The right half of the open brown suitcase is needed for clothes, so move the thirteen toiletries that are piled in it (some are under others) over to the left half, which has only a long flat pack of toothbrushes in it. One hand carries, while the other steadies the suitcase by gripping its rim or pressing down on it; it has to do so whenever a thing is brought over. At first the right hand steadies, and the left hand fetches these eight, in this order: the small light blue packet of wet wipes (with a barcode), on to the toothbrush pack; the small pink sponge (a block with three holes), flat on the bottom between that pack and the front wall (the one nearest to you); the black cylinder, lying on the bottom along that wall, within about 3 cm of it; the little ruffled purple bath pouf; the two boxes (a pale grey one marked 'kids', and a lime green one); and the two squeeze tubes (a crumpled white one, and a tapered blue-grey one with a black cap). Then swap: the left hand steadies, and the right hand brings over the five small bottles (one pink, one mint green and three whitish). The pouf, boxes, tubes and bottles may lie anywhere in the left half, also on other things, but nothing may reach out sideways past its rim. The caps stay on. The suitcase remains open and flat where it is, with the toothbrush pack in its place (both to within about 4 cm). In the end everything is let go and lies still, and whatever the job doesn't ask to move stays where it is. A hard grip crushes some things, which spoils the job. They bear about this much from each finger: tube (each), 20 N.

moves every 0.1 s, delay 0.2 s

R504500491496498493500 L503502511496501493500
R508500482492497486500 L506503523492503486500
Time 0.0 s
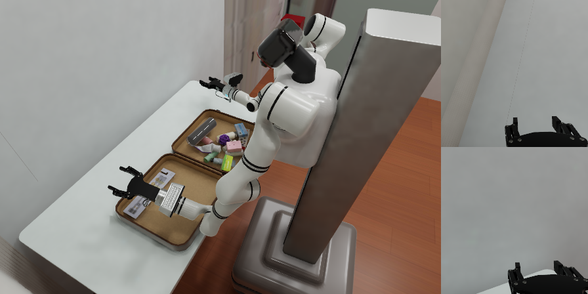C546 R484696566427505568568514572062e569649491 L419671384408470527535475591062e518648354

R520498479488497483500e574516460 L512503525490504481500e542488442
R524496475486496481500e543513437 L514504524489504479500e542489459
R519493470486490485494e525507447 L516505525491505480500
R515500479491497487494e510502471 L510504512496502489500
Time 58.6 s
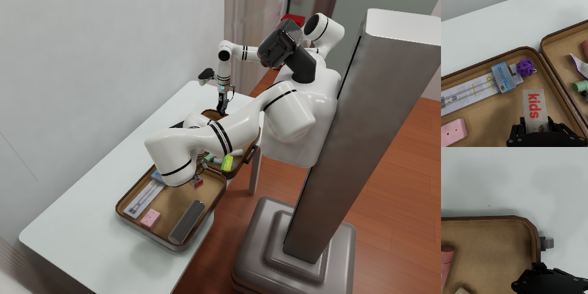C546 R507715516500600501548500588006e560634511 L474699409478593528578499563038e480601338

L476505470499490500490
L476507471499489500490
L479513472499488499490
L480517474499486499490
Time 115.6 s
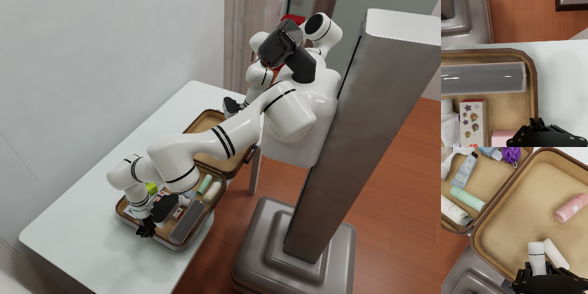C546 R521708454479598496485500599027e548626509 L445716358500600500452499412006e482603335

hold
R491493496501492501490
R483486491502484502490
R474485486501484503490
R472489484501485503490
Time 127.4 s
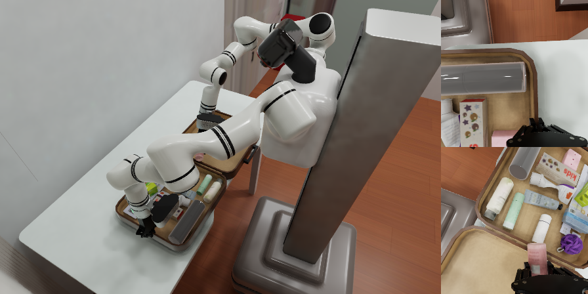C546 R483703439480597487402481507031e527607493 L445716358500600500452499412006e482603335

R499497465498516504490
R499497464498516504490
R499502468498515505490
R499507472498514504490
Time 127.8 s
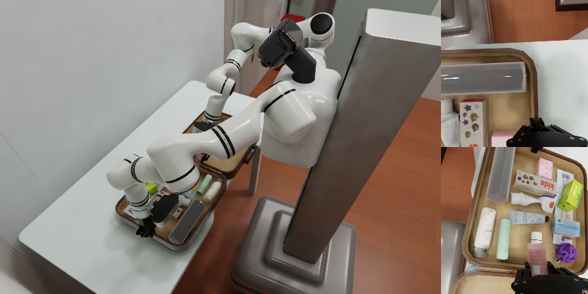C546 R481702427471595490409476534031e525609484 L445716358500600500452499412006e482603335

R499519481499507502490
R498527488
R499531495e503508487
R499528497e502506490
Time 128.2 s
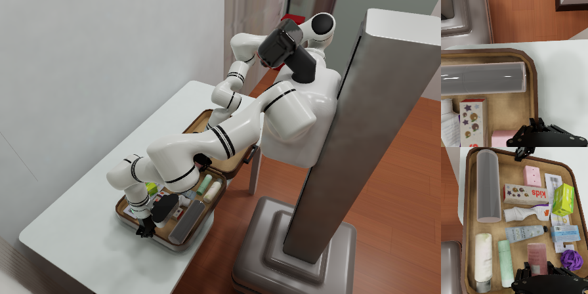C546 R479705419465593493417472549031e525613473 L445716358500600500452499412006e482603335

R499515497
R501509496
R501509498
R501507498499500500514
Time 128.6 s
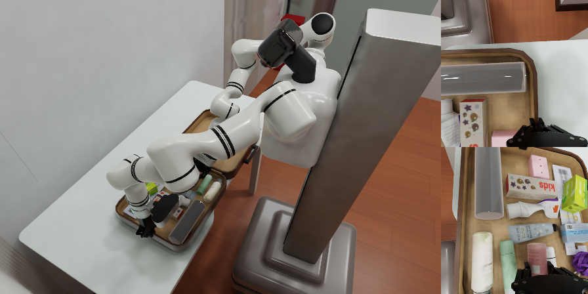C546 R478715418465593493417472549031e526616470 L445716358500600500452499412006e482603335

R502503498499500500510
R501501498500500500507
hold
hold
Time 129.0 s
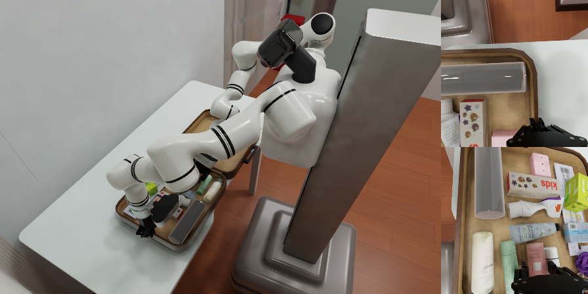C546 R478717418465593493417472549040e526617469 L445716358500600500452499412006e482603335

R502500498
R505486496
R508471495
R502478498
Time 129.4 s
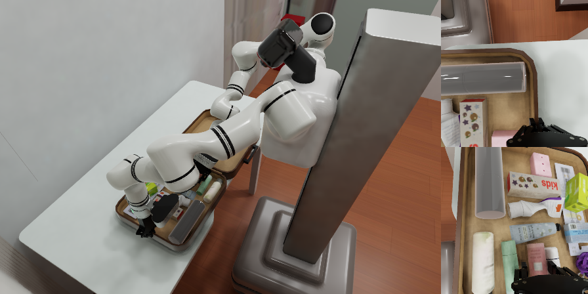C546 R479716417465593493417473549040e526617469 L445716358500600500452499412006e482603335

R497492503e496489501
R498499503e498493499
R497498501
R498499500
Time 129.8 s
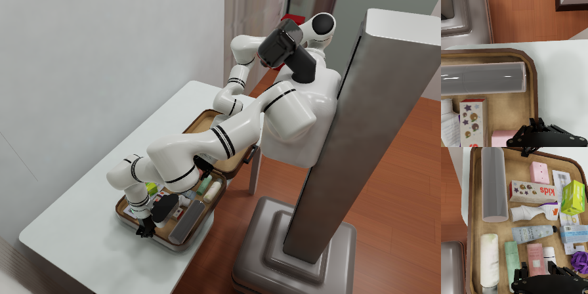C546 R481710416465593493417473549040e524612470 L445716358500600500452499412006e482603335

R499500500
hold
hold
hold
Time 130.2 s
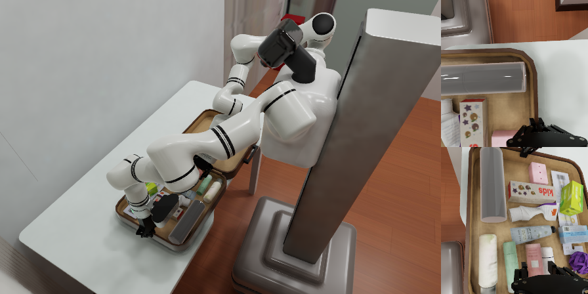C546 R480710417465593493417472549040e524611471 L445716358500600500452499412006e482603335

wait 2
R508492510498503498500
R515484520495506497500
R516484531496506497500
R515489534497506498500
R517494534497505498500
R518496534498504498500
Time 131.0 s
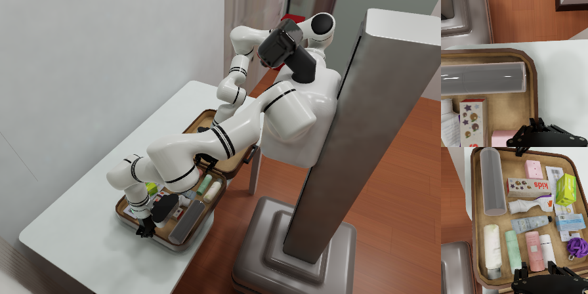C546 R487705423468594490419479555040e524609481 L445716358500600500452499412006e482603335

R518498534498505498500
R518499533497505498500
R519499533497505498500
R519499533497506497500
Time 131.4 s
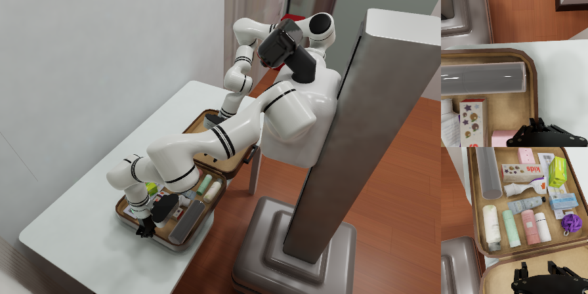C546 R495703435470595487422484560040e529608496 L445716358500600500452499412006e482603335

R519499532497506497500e528507536
R519500533496506498500e532507536
R521501533496506497500
R521500534497505497500
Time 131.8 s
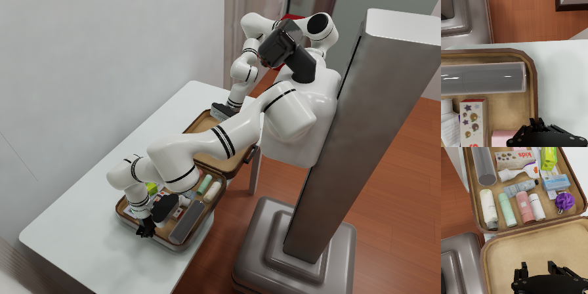C546 R503703447473595485426490566040e537608510 L445716358500600500452499412006e482603335

R519499530497505498500
R517500526498505498500e531500522
R513500521499504498500e527501516
R508501513499503498500
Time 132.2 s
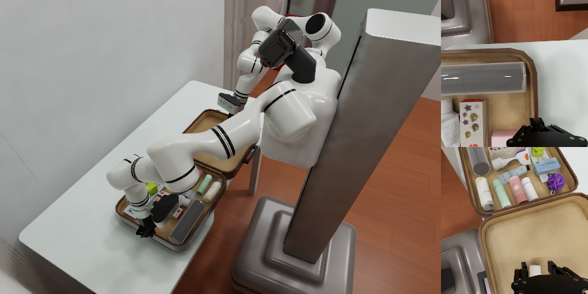C546 R511702458475595481430495571040e549606521 L445716358500600500452499412006e482603335

R507501511
R506499509499502500500
R507500510
R505500509499502499500
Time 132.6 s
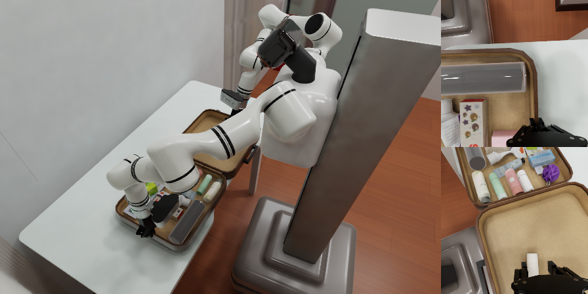C546 R514702463476595481432498573040e556606525 L445716358500600500452499412006e482603335

R505500508
R505500508e512500505
R505500507499501500500e513501505
R505500507
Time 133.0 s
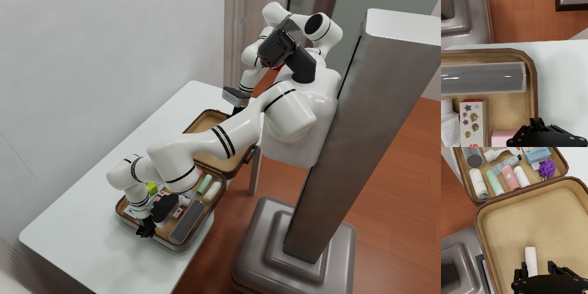C546 R516702466476595480433499574040e560605527 L445716358500600500452499412006e482603335

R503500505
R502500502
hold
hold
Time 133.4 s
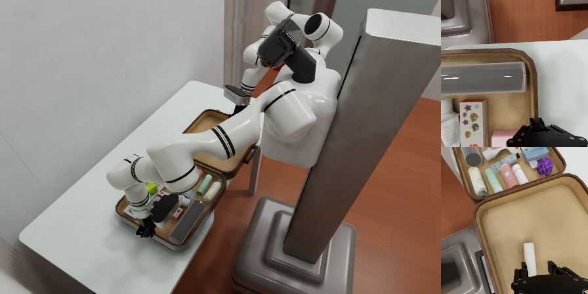C546 R517702468476595480434500575040e563605529 L445716358500600500452499412006e482603335

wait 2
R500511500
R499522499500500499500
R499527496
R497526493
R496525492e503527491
